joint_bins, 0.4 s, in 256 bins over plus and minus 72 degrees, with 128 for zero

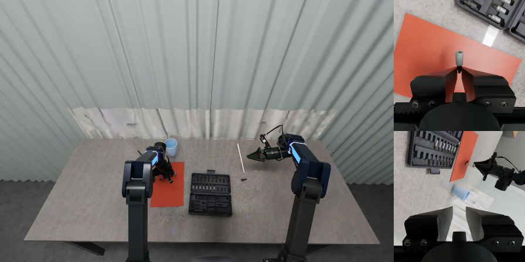R joints -14 133 108 -70 -62 -30, 458 -219 235, 17 87 -47, -30 50 82, 21. L joints -1 133 95 -45 16 -115, 449 189 91, 5 -28 -96, -93 -36 5, 6. Camera -56 67 1016, 67 -2 -74, -3 -100 0

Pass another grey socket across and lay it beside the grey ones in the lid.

129 128 128 129 128 129 67 125 123 127 134 152 188 0
